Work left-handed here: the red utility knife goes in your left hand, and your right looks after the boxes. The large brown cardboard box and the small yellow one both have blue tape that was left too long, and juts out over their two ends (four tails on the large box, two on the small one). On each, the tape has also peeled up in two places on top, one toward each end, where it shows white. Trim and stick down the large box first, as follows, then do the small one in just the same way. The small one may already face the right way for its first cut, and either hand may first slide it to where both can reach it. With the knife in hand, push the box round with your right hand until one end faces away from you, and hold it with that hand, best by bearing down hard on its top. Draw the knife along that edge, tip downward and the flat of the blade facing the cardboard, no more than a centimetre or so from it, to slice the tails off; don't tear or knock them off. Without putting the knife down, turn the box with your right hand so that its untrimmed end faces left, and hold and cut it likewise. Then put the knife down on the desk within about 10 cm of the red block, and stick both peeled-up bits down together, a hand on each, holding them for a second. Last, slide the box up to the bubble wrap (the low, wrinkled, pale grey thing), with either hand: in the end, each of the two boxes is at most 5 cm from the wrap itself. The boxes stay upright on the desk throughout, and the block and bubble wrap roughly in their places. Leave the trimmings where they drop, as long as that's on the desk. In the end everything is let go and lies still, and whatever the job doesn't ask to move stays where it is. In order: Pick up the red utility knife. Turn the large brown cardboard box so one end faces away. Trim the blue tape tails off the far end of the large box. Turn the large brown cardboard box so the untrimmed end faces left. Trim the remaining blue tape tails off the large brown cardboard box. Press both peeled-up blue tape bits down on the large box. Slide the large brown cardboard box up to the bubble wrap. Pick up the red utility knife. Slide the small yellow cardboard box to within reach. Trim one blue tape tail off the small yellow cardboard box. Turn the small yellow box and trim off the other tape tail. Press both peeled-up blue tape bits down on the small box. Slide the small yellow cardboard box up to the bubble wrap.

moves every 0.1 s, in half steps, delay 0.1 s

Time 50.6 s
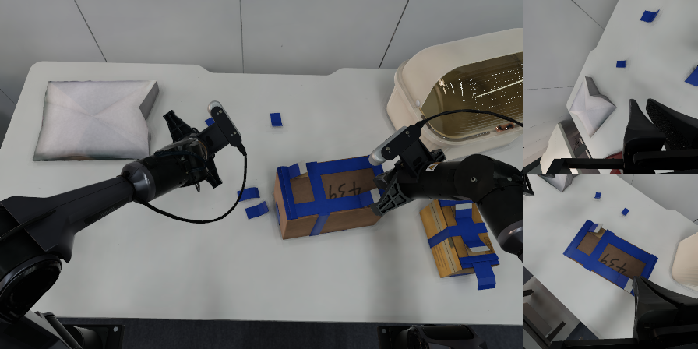C564 R554657322468587538577500564000 L468667348493579561559553438019

L660462480504470441494
L660462470502470440493
L660462465498470439495
L651464460495472442500
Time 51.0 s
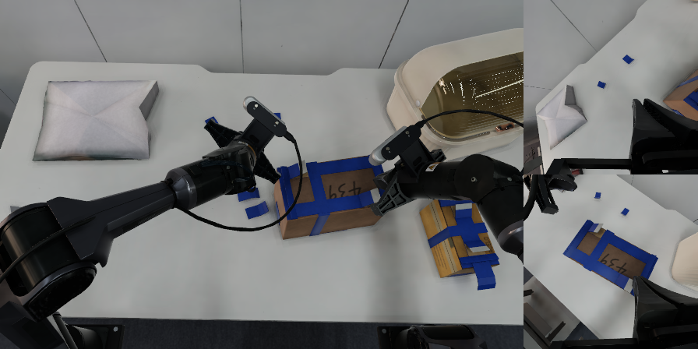C564 R554657322468587538577500564000 L495662345508577564581532451008

L642466455493472442500
L608472462494478454494
L579476469495482465494
L544482484495490481500
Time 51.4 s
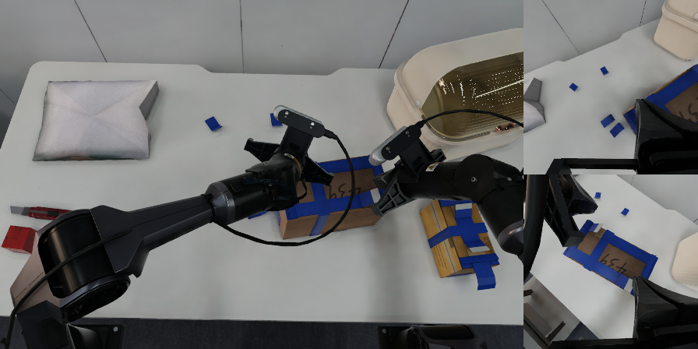C564 R554657322468587538577500564000 L516659339521574564592507462000

L521484494498494490500
L508486496
L505488497
L505488497
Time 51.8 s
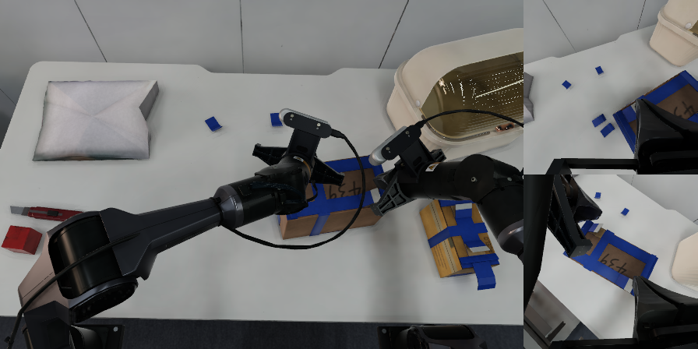C564 R554657322468587538577500564000 L519659338522574563594502465000

L507488498
L505490497
L503494497
L501496498
